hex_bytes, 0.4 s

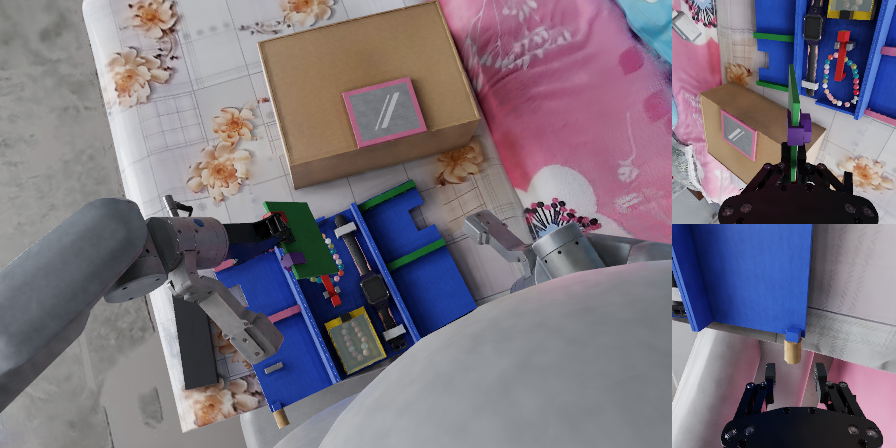R 239 969 105, -15 97 -17, 89 21 41, 36. L -67 779 194, 52 82 24, -74 58 -34, 5. Camera 1026, 0 96 26, 100 0 0

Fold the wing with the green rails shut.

8187F693D8047F48187C17FF8077FC800800800FFF
